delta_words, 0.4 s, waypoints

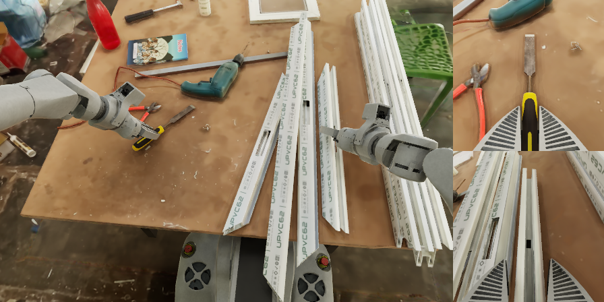R 273 793 539, -17 72 67, 94 32 -11, 63. L -276 802 566, 29 90 32, 72 1 -69, 24. Camera 833, -5 85 52, 100 6 0

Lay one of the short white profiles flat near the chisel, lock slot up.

R up 7 near 3 tipnear 1 close 63 L right 5 down 3 away 1 tipright 1 open 18
